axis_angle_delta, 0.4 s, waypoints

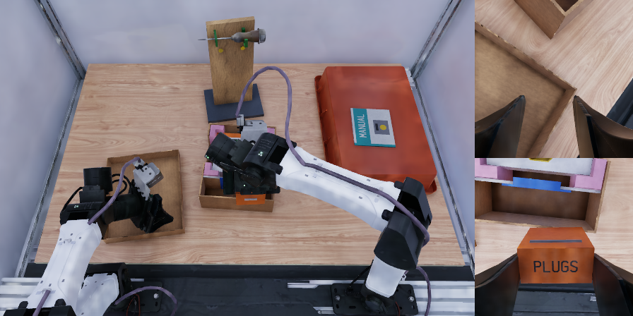R 223 -7 172, 50 2 -86, 4 -100 0, 70. L 192 210 86, 42 -70 -58, -73 -64 24, 50. Camera -164 10 947, 51 2 -86, 1 -100 -1

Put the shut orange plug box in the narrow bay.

right position: 3.7 3.1 -0.9; rotation: -0.02 -0.38 -0.92 6.6; gripper: 2.9
left position: 0.0 4.3 0.0; rotation: 0.40 0.81 0.42 12.4; gripper: 4.4
